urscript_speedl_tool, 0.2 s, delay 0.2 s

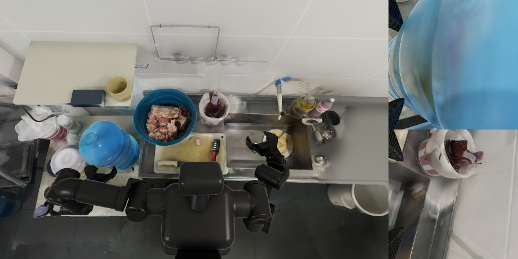R 344 1138 329, -22 58 78, 96 -1 28, 95. L -556 1302 162, 2 73 68, 100 0 -4, 95. Camera 1506, 0 96 29, 100 0 0

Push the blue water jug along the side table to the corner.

speedl(in_tool([0.000, 0.000, 0.000, 0.00, 0.00, 0.00]), a=5) # right
rq_move(0) # right
speedl(in_tool([0.010, -0.006, 0.000, 0.02, 0.03, 0.00]), a=5) # left
rq_move(0) # left
